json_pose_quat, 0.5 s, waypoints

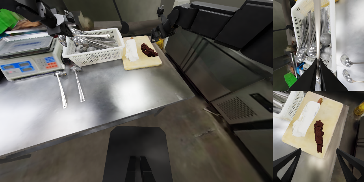R 766 -111 177, 47 32 -82, 58 -81 1, 99. L 699 399 222, 58 -8 -81, -81 -17 -56, 7. Base. Camera 215 24 437, 50 0 -86, 1 -100 1
{"right": {"position": [0.766, -0.111, 0.177], "rotation": [0.084, -0.909, -0.294, -0.284], "gripper": 0.099}, "left": {"position": [0.699, 0.399, 0.222], "rotation": [0.167, -0.719, 0.624, -0.256], "gripper": 0.007}, "base": [0.000, 0.000, 0.000]}

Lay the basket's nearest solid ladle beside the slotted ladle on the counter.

{"right": {"position": [0.766, -0.112, 0.177], "rotation": [0.079, -0.909, -0.296, -0.282], "gripper": 0.100}, "left": {"position": [0.695, 0.401, 0.229], "rotation": [0.157, -0.701, 0.617, -0.322], "gripper": 0.000}}
